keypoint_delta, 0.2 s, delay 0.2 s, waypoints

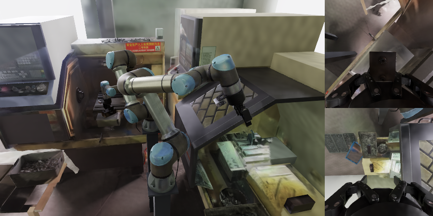R 372 472 779, 47 88 7, -11 -1 99, 88. L -521 961 1710, 0 100 0, -75 0 66, 65. Camera 1223, 0 47 88, 100 0 0

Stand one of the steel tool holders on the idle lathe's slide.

L501450499528499476468501528
